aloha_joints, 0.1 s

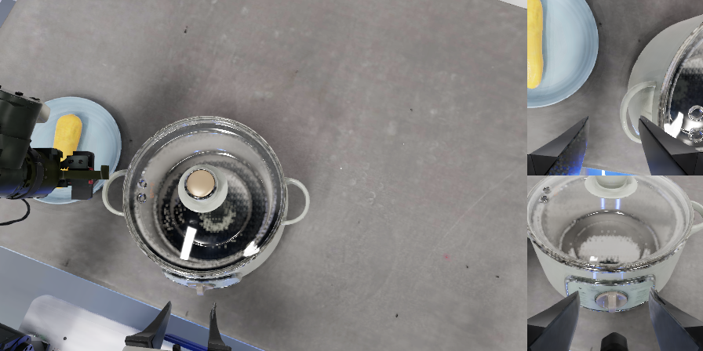R joints 90 98 73 -43 55 63, 156 60 163, 80 19 -57, 24 -97 1, 54. L joints -2 75 71 -68 5 -21, 273 272 171, 26 -11 -96, 27 -94 18, 40. Camera 204 -27 806, 24 9 -97, 33 -94 0
[-0.041, 1.314, 1.242, -1.195, 0.093, -0.367, 0.46, 1.563, 1.704, 1.278, -0.754, 0.953, 1.091, 0.61]

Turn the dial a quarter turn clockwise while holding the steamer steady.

[-0.115, 1.219, 1.174, -1.144, 0.082, -0.458, 0.29, 1.608, 1.738, 1.193, -0.678, 1.031, 1.161, 0.34]
